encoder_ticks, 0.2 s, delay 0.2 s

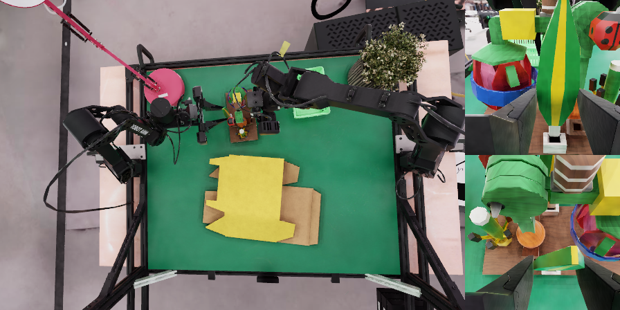R joints -24 119 90 -29 -16 -24, 171 26 99, -5 58 -81, 100 9 1, 31. L joints 42 114 18 84 37 7, 165 121 88, 8 -98 -16, -100 -8 1, 31. Camera 0 1 854, 4 12 -99, -2 -99 -12
1770,3400,3068,1721,1862,1771,31,2529,3347,2248,3003,2471,2132,31

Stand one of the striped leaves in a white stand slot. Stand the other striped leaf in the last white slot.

1770,3410,3052,1745,1863,1769,0,2530,3402,2252,3052,2474,2132,0
